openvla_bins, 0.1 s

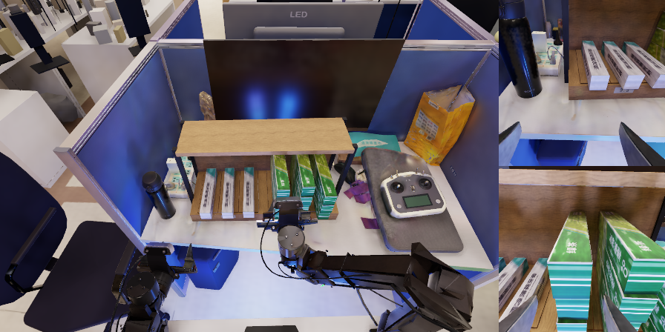R 105 108 759, -1 -69 73, 100 -5 -3, 59. L -222 245 760, 11 -57 81, 99 1 -13, 88. Camera 849, -3 -66 -75

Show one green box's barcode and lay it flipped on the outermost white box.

127 122 133 128 128 128 170 128 128 128 128 128 128 255
